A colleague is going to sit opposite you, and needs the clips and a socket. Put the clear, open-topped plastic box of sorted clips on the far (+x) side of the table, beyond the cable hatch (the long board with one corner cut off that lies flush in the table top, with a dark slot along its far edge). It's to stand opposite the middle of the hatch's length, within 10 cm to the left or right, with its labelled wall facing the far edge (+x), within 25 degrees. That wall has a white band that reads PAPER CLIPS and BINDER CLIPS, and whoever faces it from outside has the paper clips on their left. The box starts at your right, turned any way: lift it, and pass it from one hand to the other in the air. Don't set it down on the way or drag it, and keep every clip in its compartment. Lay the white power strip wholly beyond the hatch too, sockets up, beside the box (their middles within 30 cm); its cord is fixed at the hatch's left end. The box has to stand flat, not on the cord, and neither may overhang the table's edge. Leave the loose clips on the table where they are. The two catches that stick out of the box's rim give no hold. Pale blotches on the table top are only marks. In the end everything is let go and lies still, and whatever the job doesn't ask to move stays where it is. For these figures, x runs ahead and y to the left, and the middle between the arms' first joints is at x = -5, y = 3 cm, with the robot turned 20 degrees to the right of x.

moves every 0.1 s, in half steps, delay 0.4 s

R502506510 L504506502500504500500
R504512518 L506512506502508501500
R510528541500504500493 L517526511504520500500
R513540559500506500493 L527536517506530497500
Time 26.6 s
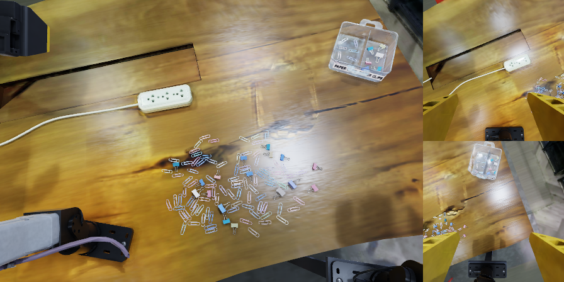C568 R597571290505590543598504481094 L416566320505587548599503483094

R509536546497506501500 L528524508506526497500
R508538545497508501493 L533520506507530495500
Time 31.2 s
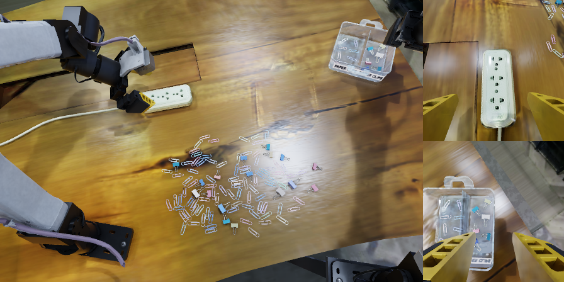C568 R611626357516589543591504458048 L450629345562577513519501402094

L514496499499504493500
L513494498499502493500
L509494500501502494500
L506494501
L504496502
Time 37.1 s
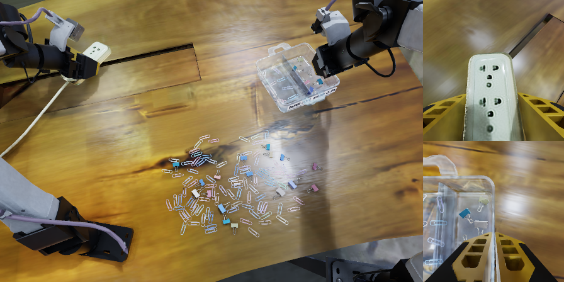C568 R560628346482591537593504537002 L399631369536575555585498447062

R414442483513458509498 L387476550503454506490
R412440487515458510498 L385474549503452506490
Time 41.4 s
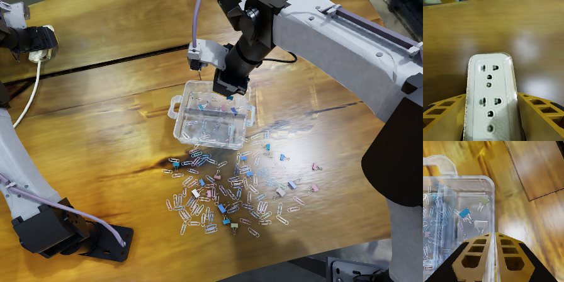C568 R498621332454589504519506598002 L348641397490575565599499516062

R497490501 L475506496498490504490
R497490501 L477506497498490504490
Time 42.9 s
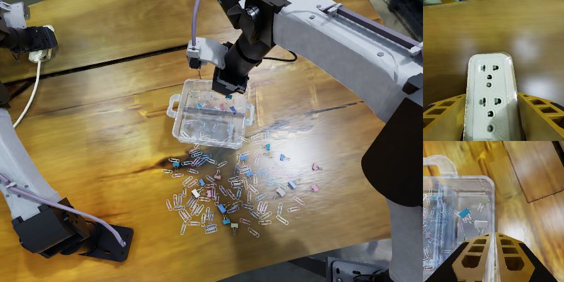C568 R497621333453588504519506598002 L348641397490575565599499516063

R499494502 L475502496498490504500
R500496500 L477494492497490505500
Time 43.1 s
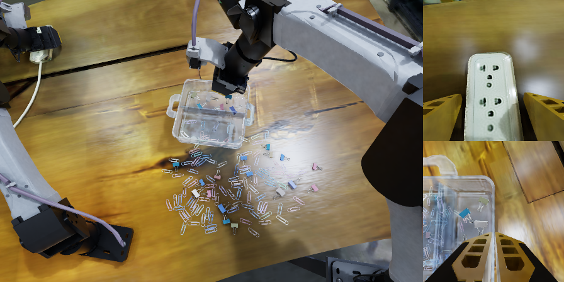C568 R497621333453588504519506598002 L348642397490575565599499516084

R500496500 L478484490498488504500
R500496500 L479458480498490504505
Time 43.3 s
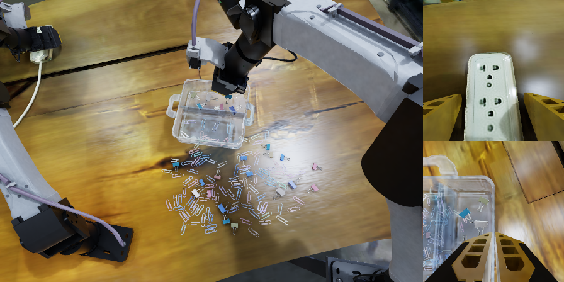C568 R497621333453588504519506598002 L348642397490575565599499516084

R500496500 L482432470498490504505
R500496500 L489402458497492505506
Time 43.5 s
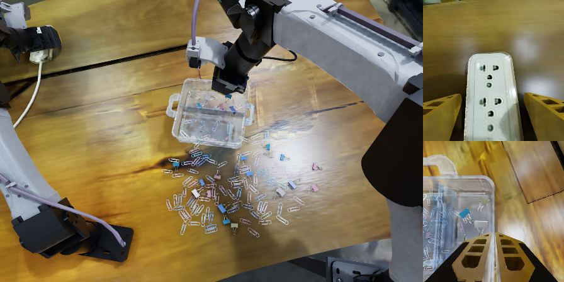C568 R497620333453588504519506598002 L348642397490575565599499516084

R500496500 L495370454502494508500
R500496500 L509356450508504511500
R500496500 L523358444509512512500
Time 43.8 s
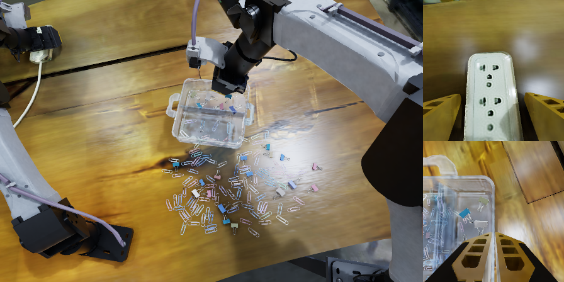C568 R497620333453588504519506598002 L348642396490576564599499516087

R500496500 L538388441506520510500
R500496500 L547418441505524507500
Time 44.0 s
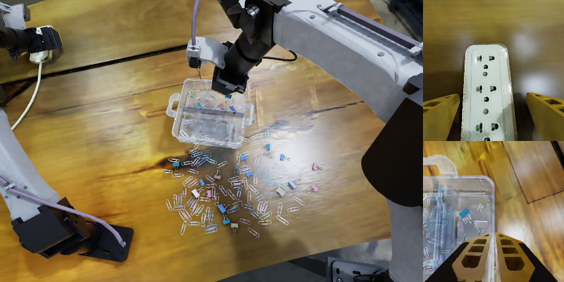C568 R497620333453588504519506598002 L350641393492578561599498516090

R500496500 L549440447503524506500
R500496500 L553444447503526506500
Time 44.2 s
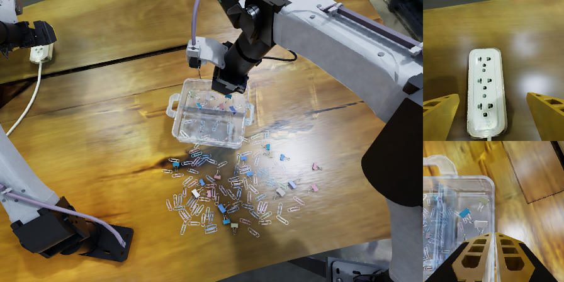C568 R497620333453588504519506598002 L352633390492578562599498516092

R500496500 L555436448507528508500
L558432452507528508500
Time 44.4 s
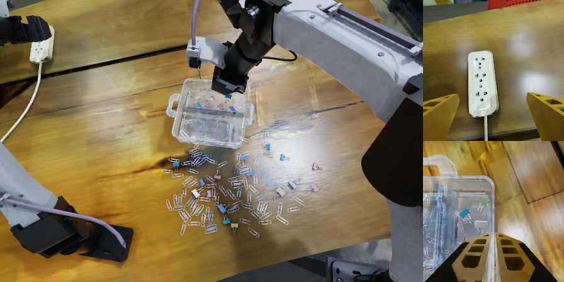C568 R497620333453588504519506598002 L356623385495577564600500509092

L563430454509530509494
L567434452507532508494
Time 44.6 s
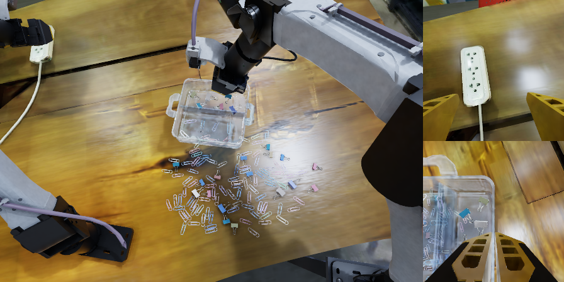C568 R497620333453588504519506598002 L359622382498577563600499504092

L565442451505530507500
L565442451508530506500
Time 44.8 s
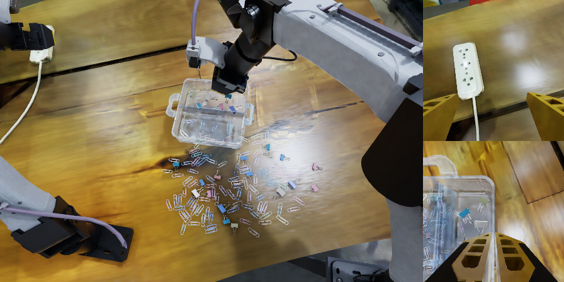C568 R497620333453588504519506598002 L365620377503578563600499495092

L566442449508532506500
L563444450508530506500
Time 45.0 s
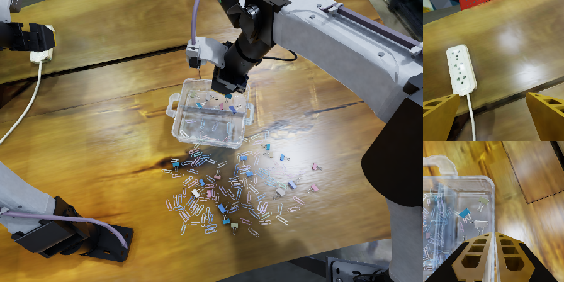C568 R497620333453588504519506598002 L370616374508577563599500488088

L565444451508530506495
L567446447508532506495
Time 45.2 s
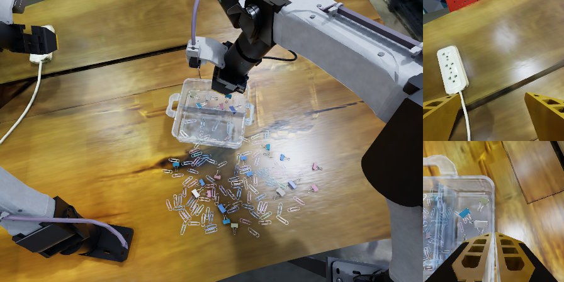C568 R497620333453588504519506598002 L375614370513577562598500480087

L563450450508530506500
L563450450508530506500
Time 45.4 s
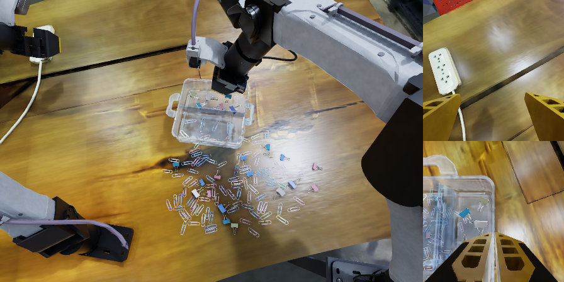C568 R497620333453588504519506598002 L380612367518577561596500472087

L567450447508532506500
L564452448508530506500
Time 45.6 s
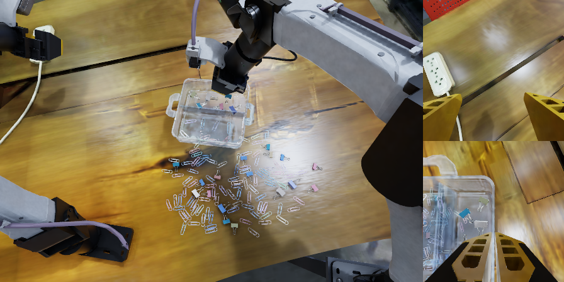C568 R497620333453588504519506598002 L386609364522577560593501464083

L566454449509530505495
L567456447509530505495
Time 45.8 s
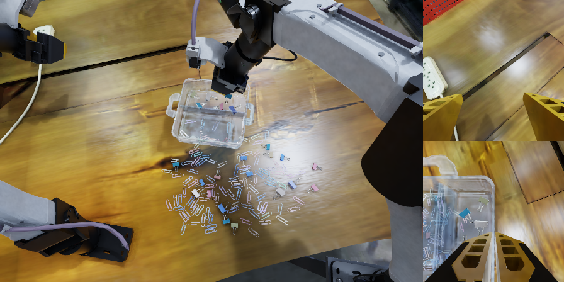C568 R497620333453588504519506598002 L391606360527576559590501457082

L564460448507530504500
L565464446509530505500
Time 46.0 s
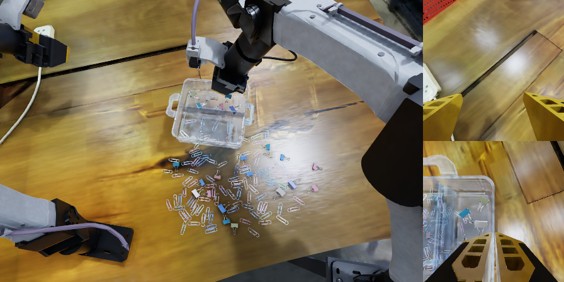C568 R497620333453588504519506598002 L395605357530577557587501451082

L567468443509532505500
L564472444507530504500
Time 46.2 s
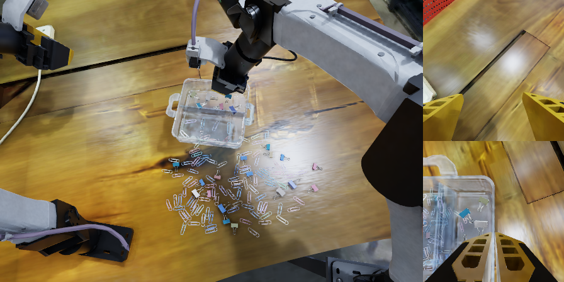C568 R497620333453588504519506598002 L402601353536576554582502443079

L566474445507530504494
L567480443507530504495
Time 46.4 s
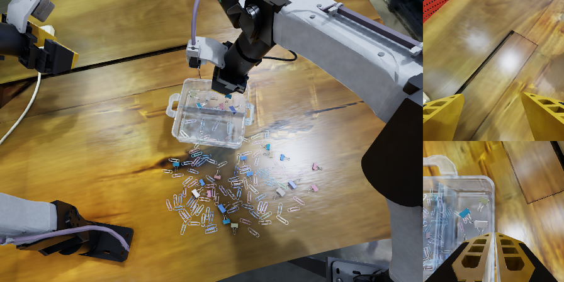C568 R497620333453588504519506598002 L408599350540576552577503436078

L564484444507530504500
L564484444507530504500
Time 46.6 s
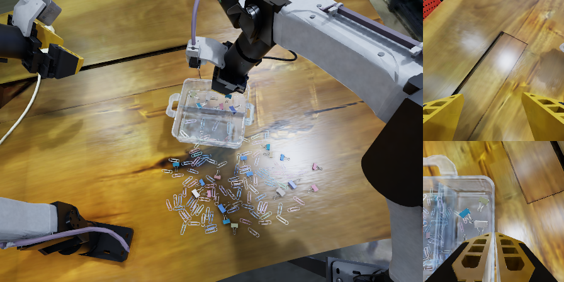C568 R497620333453588504519506598002 L413598346544576548571503430078

L565486442507530504500
L564486444505530503500
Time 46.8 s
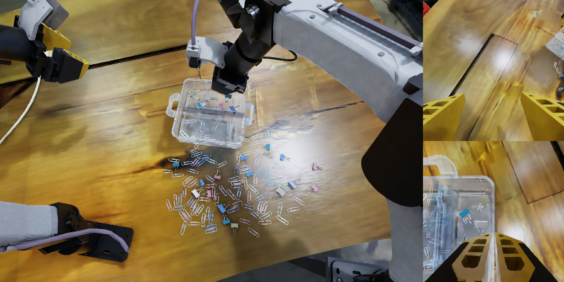C568 R497620333453588504519506598002 L419597343548575545565504424074

L563486441506530501495
L565488442506530501495
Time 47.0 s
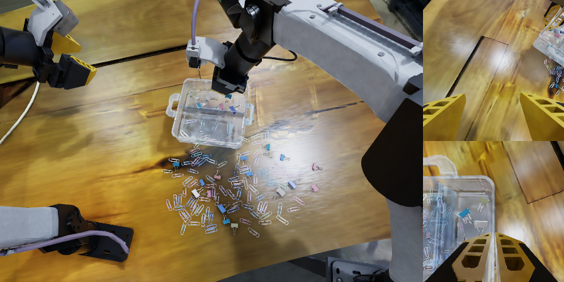C568 R497620333453588504519506598002 L425596339551575542559505419073

L561490442506528501500
L563488441504528500500
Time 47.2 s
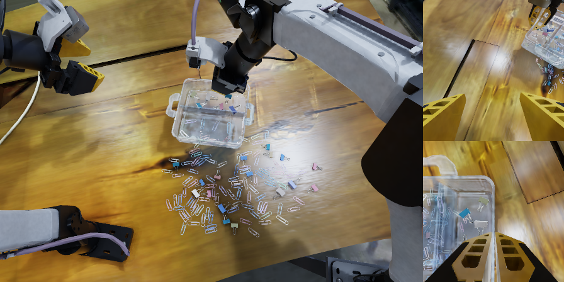C568 R497620333453588504519506598002 L431596335554575537551506414073

L563490438504528502500
L561490442504526502500
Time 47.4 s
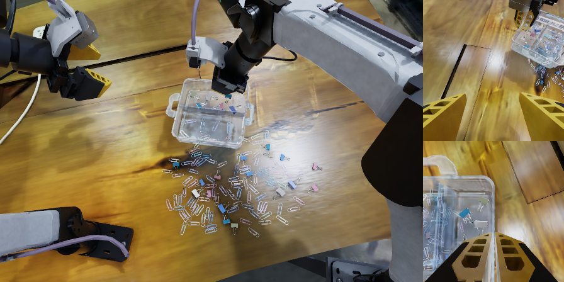C568 R497620333453588504519506598002 L435595332556575534546506411071

L559492441504526502494
L559492441502526501494
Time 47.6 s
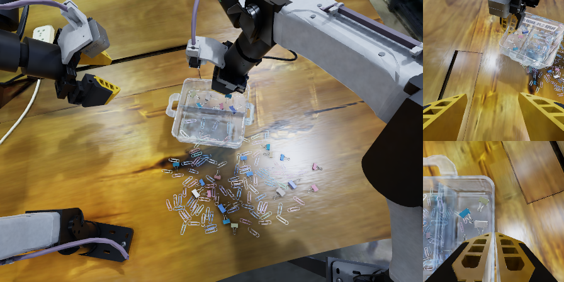C568 R497620333453588504519506598002 L443595328560575529536508407069

L555494443502524501500
L555494443502524501500
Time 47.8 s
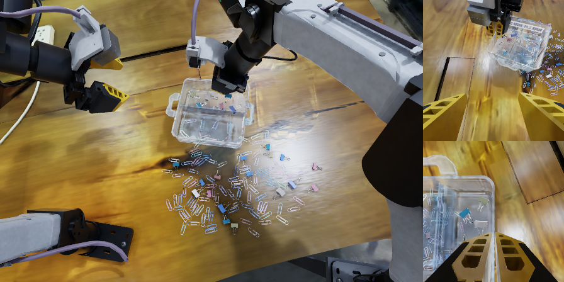C568 R497620333453588504519505598002 L448594324562575525529508405069

L558494443502524501500
L553494447502522501500
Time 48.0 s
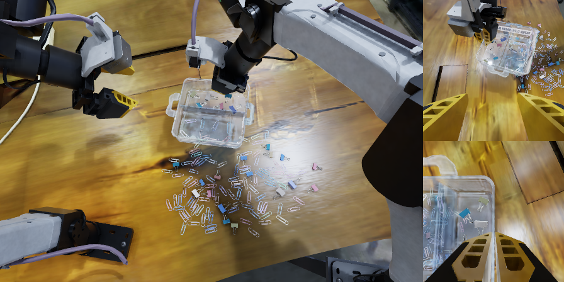C568 R497620333453588504519505598002 L454594320564574521521509403066

L553502451504520502495
L555508452504520502495
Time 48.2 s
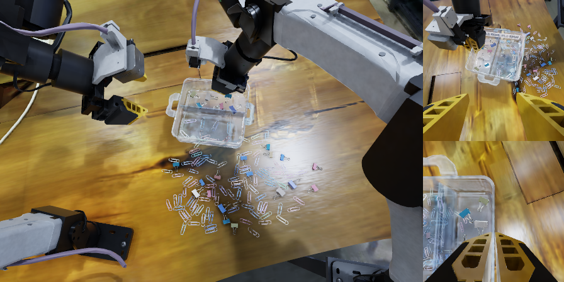C568 R497620333453588504519505598002 L462593315566574514509510401064

L538510464503512504500
L528528477502504505500
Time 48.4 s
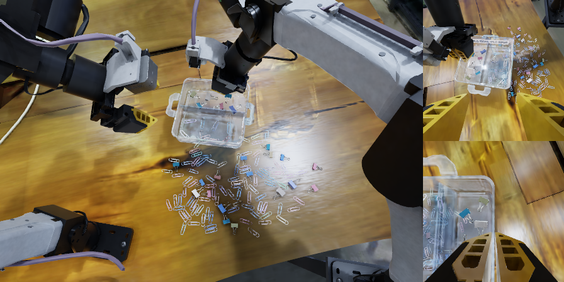C568 R497620333453588504519505598002 L468593310567574507500510400064

L526548485502500505500
L525568488499498506500
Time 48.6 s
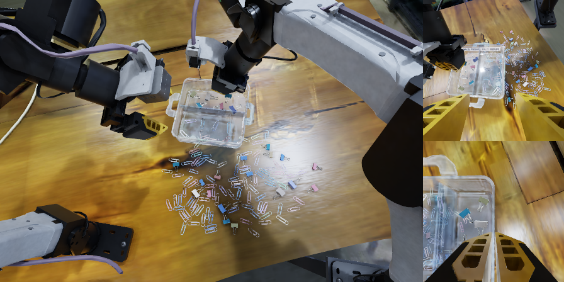C568 R497620333453588504519505598002 L474593306568573502492511401061

L517574493496494507500
L507560499495490509500
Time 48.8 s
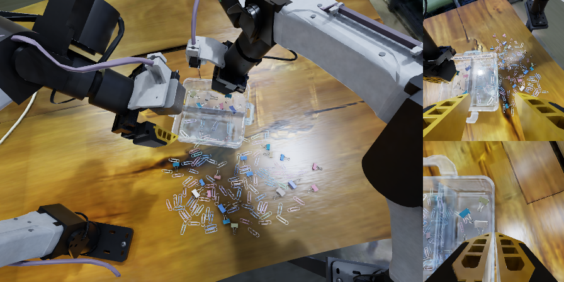C568 R497620333453588504519505598002 L479594303569573498485511402060

L504550500495490509500
L507542504499490506500
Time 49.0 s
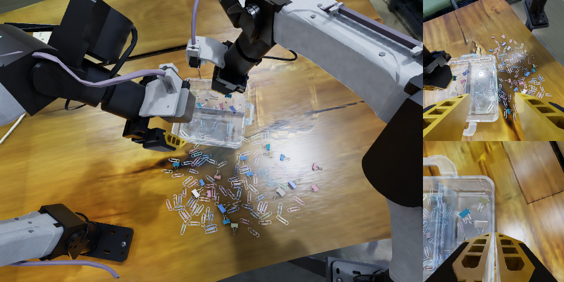C568 R497620333453588504519505598002 L482597302569572498483513402060

L506542506499492506500
L501536503498492508500
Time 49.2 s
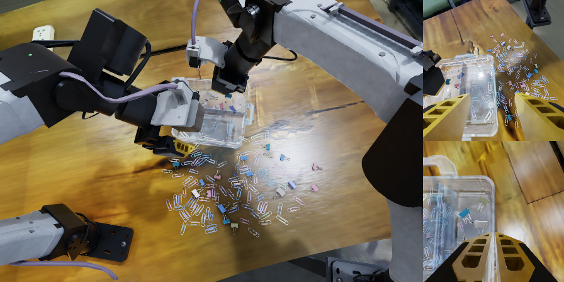C568 R497620333453588504519505598002 L485603301569572497482513403060

L500530504498492508500
L500524504499492506500
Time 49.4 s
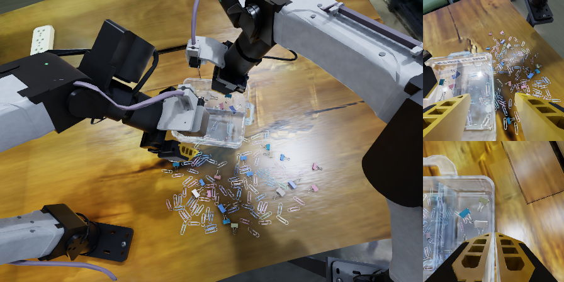C568 R497620333453588504519505598002 L486607301569572497482513402060

L500524504499492506500
L498526504501492507500
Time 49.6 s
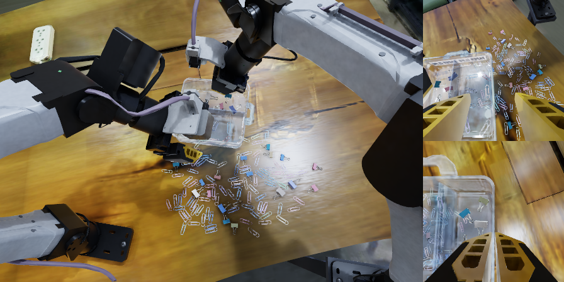C568 R497620333453588504519505598002 L488610301569572496482512402060

L497522505501492507500
L497522505501492507500
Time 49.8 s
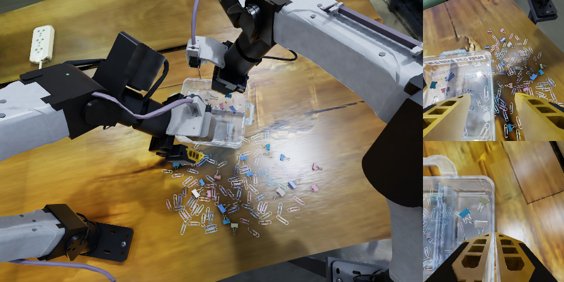C568 R497620333453588504519505598002 L488611300569573496482512402060

L496520507499492506500
L494516506499492506500
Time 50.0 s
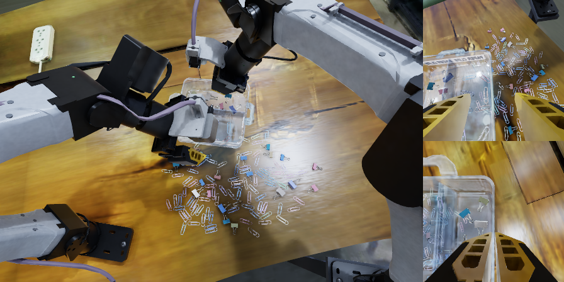C568 R497620333453588504519505598002 L489613300569573496482512402060

L493512505502492505500
L493508505502492505500
